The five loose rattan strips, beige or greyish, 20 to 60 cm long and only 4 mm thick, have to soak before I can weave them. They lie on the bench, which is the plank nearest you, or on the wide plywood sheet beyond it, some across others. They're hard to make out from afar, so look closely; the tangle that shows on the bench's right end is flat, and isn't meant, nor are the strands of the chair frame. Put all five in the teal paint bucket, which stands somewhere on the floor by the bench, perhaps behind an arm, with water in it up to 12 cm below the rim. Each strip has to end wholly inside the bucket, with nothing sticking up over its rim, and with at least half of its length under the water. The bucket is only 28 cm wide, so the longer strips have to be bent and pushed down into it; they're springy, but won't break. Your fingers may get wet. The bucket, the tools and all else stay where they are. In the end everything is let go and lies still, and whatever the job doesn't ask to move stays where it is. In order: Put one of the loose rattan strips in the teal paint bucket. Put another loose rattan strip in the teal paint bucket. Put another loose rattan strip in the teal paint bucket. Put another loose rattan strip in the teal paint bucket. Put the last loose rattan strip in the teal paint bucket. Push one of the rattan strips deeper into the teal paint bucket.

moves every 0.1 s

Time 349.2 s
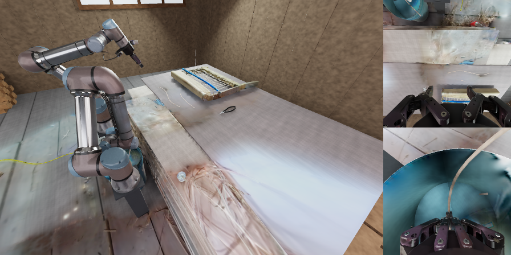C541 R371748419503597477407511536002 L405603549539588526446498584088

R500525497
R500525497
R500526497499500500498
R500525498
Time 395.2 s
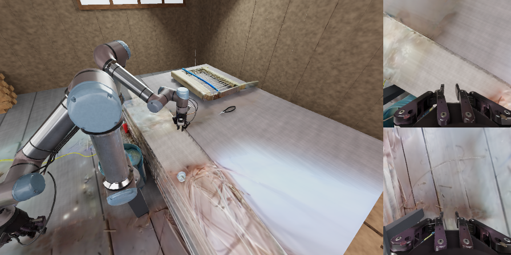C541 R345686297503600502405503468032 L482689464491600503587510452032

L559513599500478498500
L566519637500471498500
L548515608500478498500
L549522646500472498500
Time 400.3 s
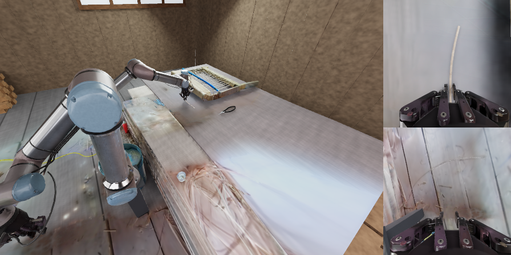C541 R345686297503600502405503468032 L483723628499600499587501550015

L501504499
L502504499
L502504499
L502504499
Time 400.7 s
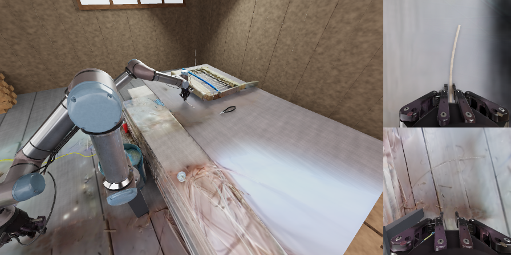C541 R345686297503600502405503468032 L483724628499600499587501550015

L502503499
L502503499
L502503499
L502503499
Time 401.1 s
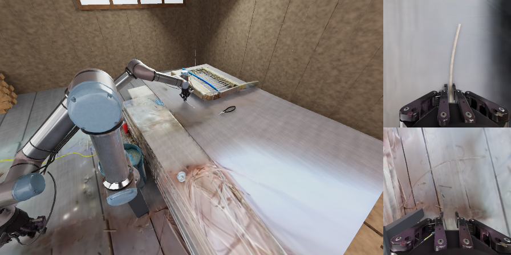C541 R345686297503600502405503468032 L483725628499600499587501550015

L501504499
L501504499
L501504499
L501504499
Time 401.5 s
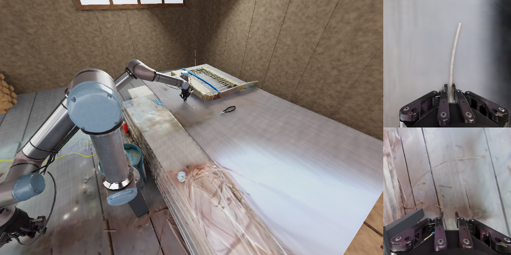C541 R345686297503600502405503468032 L483725628499600499587501550015

L501504499
L500500500
hold
L499499500
L499498499
L499497499
L499496499
L499496499
L500496500500500500485
L501496500500500500485
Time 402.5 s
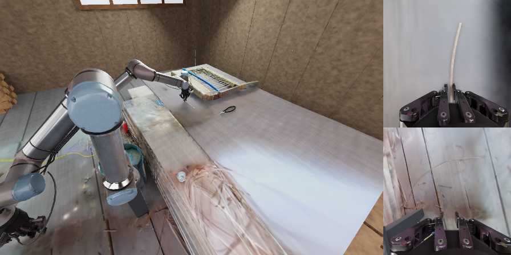C541 R345686297503600502405503468032 L483726628499600499587501550015

L501497500500500500485
L501497500
L501497501500500499495
L501497501
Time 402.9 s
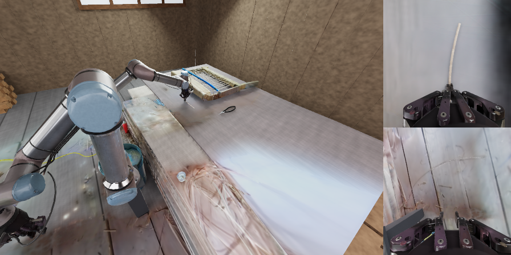C541 R345686297503600502405503468032 L483725628499600499587501550003

L501498500
hold
hold
hold
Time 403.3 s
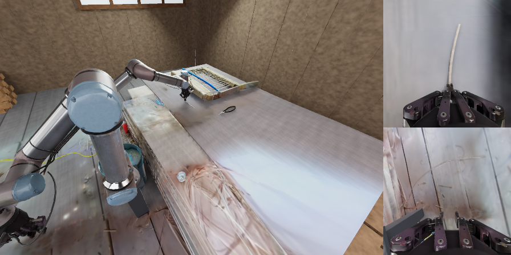C541 R345686297503600502405503468032 L484724628500600499587500550003

hold
hold
L499480498500501501497
L498459496500502501497
L493442485500508501497
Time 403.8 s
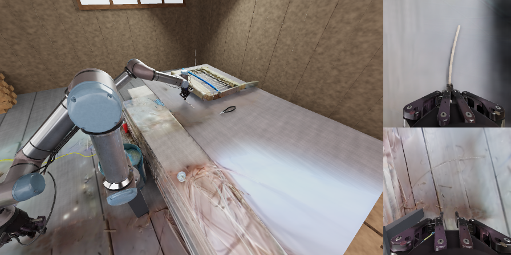C541 R345686297503600502405503468032 L483721627500600499587501549003

L488432475500513500497
L483432462500519500497
L479434453500523500497
L476437447500526500497
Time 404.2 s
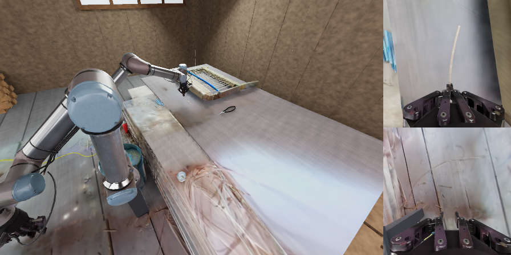C541 R345686297503600502405503468032 L479705620500600499593501537003

L474439443500528500497
L473440441500529500497
L473441441500530500497
L473441440500530500497
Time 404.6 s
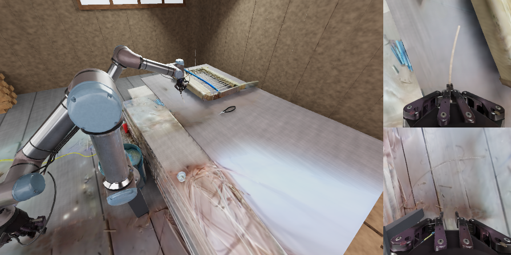C541 R345686297503600502405503468032 L473690607499600499599501514003

L472441440500530500497
L479455454500523500497
L485470468500516500497
L492483481500509500497
